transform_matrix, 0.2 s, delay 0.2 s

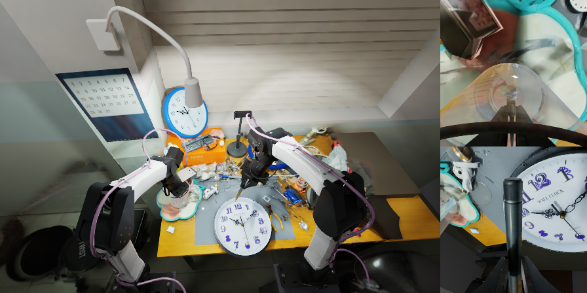R 279 -85 179, -18 43 -89, -56 -78 -26, 9. L 327 177 69, 10 -10 -99, -71 -70 0, 6. Camera -66 27 822, 65 -4 -76, -6 -100 0
right matrix: 0.806 -0.564 -0.178 0.279 -0.453 -0.783 0.427 -0.085 -0.380 -0.264 -0.886 0.179; gripper: 0.009
left matrix: 0.695 -0.711 0.105 0.327 -0.704 -0.703 -0.103 0.177 0.147 -0.002 -0.989 0.069; gripper: 0.006

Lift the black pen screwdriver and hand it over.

right matrix: 0.725 -0.667 -0.173 0.288 -0.515 -0.692 0.506 -0.055 -0.457 -0.277 -0.845 0.182; gripper: 0.007
left matrix: 0.695 -0.710 0.108 0.327 -0.702 -0.704 -0.111 0.177 0.155 0.001 -0.988 0.069; gripper: 0.003
